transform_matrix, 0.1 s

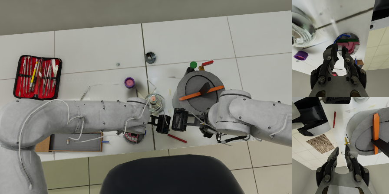R 281 -200 194, 3 9 -100, 96 -26 0, 20. L 319 29 48, 1 1 -100, -96 27 0, 11. Camera 188 6 993, 26 -3 -97, -10 -100 0
right matrix: 0.262 0.965 0.028 0.281 0.961 -0.264 0.085 -0.200 0.090 0.005 -0.996 0.194; gripper: 0.020
left matrix: -0.273 -0.962 0.006 0.319 -0.962 0.273 0.011 0.029 -0.012 -0.002 -1.000 0.048; gripper: 0.011

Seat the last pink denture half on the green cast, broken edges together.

right matrix: 0.263 0.964 0.030 0.281 0.960 -0.265 0.085 -0.200 0.090 0.007 -0.996 0.194
left matrix: -0.273 -0.962 0.006 0.318 -0.962 0.273 0.010 0.030 -0.011 -0.003 -1.000 0.044; gripper: 0.000
